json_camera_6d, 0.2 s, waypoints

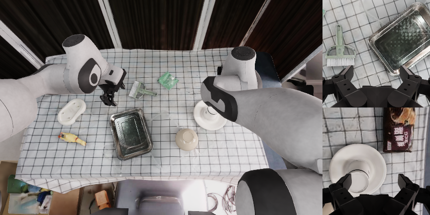R 298 -38 829, 14 40 91, 99 0 -16, 85. L -195 -53 803, 20 45 87, -32 87 -38, 85. Camera 885, -1 -40 -92
{"right": {"position": [0.298, -0.038, 0.829], "rotation": [0.064, -0.918, 0.391, 0.987, 0.002, -0.158], "gripper": 0.085}, "left": {"position": [-0.195, -0.053, 0.803], "rotation": [0.925, 0.205, -0.320, -0.322, 0.869, -0.376], "gripper": 0.085}}

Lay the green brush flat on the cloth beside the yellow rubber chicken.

{"right": {"position": [0.360, -0.088, 0.869], "rotation": [0.064, -0.917, 0.394, 0.998, 0.065, -0.009], "gripper": 0.085}, "left": {"position": [-0.145, -0.111, 0.862], "rotation": [0.911, 0.144, -0.388, -0.299, 0.878, -0.375], "gripper": 0.085}}
